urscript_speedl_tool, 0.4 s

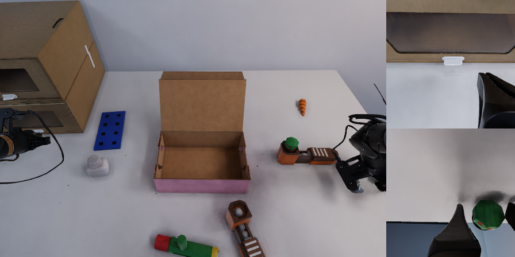R 490 556 303, 58 82 2, -7 2 100, 55. L -464 520 423, -5 67 74, 100 2 5, 0. Camera 575, -1 76 65, 100 1 0

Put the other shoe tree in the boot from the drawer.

speedl(in_tool([-0.001, 0.001, 0.000, 0.00, 0.00, 0.00]), a=5) # right
rq_move(112) # right
speedl(in_tool([0.000, -0.001, 0.000, 0.00, 0.00, 0.00]), a=5) # left
rq_move(255) # left
